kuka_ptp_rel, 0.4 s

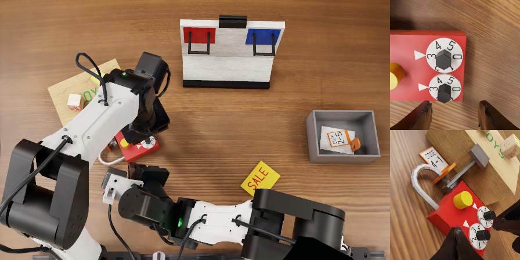R joints 74 113 51 24 35 -21, 218 169 78, 73 47 -50, 68 -41 61, 0. L joints -21 103 69 -54 -1 -48, 302 136 78, 4 -1 -100, 46 -89 3, 36. Camera 12 24 910, 33 0 -94, -2 -100 -1

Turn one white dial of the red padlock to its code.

L: PTP_REL {A1 -0.03, A2 0.91, A3 -1.27, A4 2.04, A5 -0.06, A6 -0.06}
L: GRIP(36.4)
